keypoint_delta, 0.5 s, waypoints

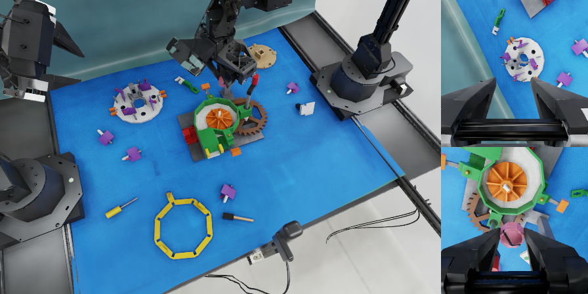R 18 459 421, 0 100 1, -67 0 74, 26. L -261 348 345, 42 81 41, -16 51 -85, 40. Camera 646, 2 89 46, 100 -2 0

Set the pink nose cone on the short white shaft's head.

R491556478479501517516501479 L500500500500502496501497504
